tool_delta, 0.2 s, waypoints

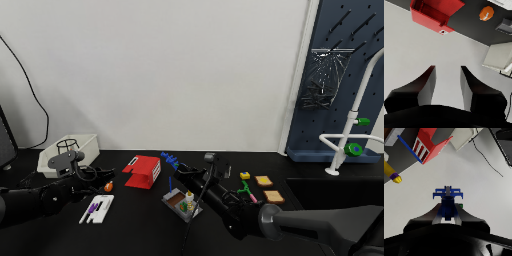R -22 335 467, -59 2 81, -63 -63 -45, 20. L -286 363 468, 3 35 94, -92 37 -11, 32. Camera 531, 0 39 92, 100 0 0

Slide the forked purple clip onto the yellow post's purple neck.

R499481498498501481480 L521539517493500515499
